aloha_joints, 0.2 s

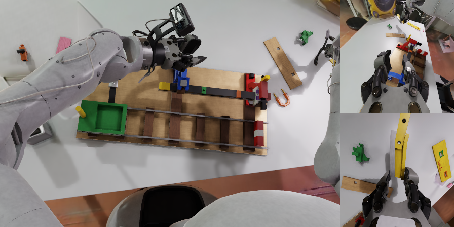R joints -46 -79 100 -60 -102 28 73, 535 -482 81, 24 -43 -87, -68 -71 16, 37. L joints 16 -49 5 -79 19 -34 7, 475 20 211, 20 -93 -30, -94 -27 20, 29. Camera 155 195 868, 23 -14 -96, -3 -99 14
[0.278, -0.857, 0.086, -1.372, 0.330, -0.601, 0.114, 0.24, -0.795, -1.375, 1.753, -1.048, -1.775, 0.495, 1.280, 0.31]

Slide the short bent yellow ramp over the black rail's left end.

[0.255, -0.848, 0.086, -1.440, 0.318, -0.526, 0.053, 0.24, -0.957, -1.397, 1.676, -1.271, -1.851, 0.511, 1.185, 0.00]
